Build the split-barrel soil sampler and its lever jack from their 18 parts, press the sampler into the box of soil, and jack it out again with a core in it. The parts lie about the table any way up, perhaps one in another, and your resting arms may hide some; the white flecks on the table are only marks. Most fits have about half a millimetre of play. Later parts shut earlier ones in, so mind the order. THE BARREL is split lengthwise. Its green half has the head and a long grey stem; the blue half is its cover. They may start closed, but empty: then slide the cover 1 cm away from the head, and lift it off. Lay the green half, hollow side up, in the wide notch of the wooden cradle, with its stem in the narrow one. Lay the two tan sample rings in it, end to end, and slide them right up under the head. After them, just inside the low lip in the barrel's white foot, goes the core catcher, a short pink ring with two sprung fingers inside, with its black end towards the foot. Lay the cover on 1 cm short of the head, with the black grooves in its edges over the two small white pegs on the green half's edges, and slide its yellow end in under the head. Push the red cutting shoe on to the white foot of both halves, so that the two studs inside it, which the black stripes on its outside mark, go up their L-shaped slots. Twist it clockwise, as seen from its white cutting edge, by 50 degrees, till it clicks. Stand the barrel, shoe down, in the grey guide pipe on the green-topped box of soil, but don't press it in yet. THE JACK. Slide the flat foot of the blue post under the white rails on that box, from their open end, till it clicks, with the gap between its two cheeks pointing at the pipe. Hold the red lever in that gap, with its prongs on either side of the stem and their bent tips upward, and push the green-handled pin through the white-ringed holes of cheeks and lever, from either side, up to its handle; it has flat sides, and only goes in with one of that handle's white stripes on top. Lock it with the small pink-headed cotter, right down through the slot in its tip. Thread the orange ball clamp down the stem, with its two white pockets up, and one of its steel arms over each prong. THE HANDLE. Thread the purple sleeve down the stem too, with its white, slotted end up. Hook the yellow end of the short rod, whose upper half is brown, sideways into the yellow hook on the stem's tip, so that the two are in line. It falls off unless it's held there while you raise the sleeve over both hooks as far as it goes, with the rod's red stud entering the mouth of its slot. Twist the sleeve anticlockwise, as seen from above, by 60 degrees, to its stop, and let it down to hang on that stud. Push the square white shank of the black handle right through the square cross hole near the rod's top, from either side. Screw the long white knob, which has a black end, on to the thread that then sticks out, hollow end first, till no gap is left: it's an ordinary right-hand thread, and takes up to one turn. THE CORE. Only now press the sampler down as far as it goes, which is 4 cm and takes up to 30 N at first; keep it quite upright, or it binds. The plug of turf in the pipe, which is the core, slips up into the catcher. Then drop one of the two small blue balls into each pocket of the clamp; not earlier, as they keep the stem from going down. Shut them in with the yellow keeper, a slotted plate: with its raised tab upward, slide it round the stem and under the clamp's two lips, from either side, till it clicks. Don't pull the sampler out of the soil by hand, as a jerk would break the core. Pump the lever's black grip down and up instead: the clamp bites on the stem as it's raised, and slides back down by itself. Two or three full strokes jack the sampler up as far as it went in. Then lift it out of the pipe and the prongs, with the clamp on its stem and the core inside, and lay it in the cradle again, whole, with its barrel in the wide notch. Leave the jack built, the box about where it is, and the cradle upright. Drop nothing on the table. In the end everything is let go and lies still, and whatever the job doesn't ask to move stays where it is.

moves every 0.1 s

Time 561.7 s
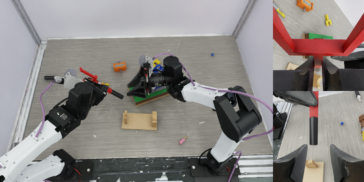C560 R486695365401510493496521598041 L463688365513540591565427523012

R493493495500497501500 L502487505505499496490
R493493494500497501500 L502492503503500498490
R494494494500497501500 L501497502
R495495494
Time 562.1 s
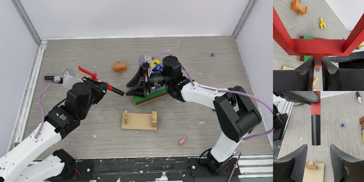C560 R485694364401510492495521598041 L464685366513535593562424520012

R497497496
R499498498
hold
hold
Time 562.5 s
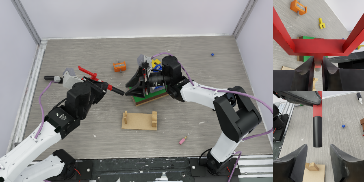C560 R485693364401509492494521598041 L464685366513535593562424520012

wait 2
R495497501501500501500
R491493503502501501500
R486494503
R485497503
R486504503
